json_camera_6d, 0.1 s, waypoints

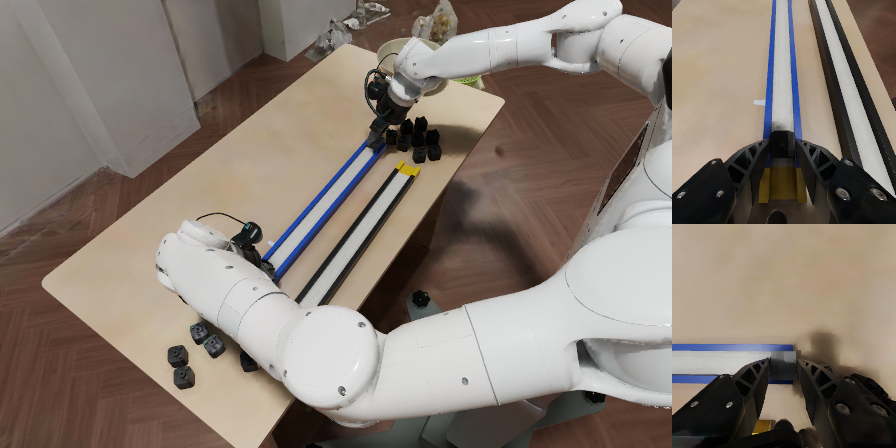R 103 -230 1153, -31 42 85, 54 -66 53, 33. L -153 94 888, 26 17 95, 84 45 -31, 31. Camera 799, 0 -62 -78
{"right": {"position": [0.103, -0.230, 1.153], "rotation": [-0.784, -0.621, 0.020, 0.537, -0.660, 0.525], "gripper": 0.033}, "left": {"position": [-0.153, 0.094, 0.888], "rotation": [0.475, -0.880, 0.022, 0.839, 0.445, -0.312], "gripper": 0.031}}

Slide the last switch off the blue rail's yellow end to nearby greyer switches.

{"right": {"position": [0.103, -0.230, 1.153], "rotation": [-0.785, -0.619, 0.017, 0.535, -0.665, 0.521], "gripper": 0.019}, "left": {"position": [-0.174, 0.117, 0.870], "rotation": [0.464, -0.885, 0.030, 0.848, 0.435, -0.302], "gripper": 0.000}}
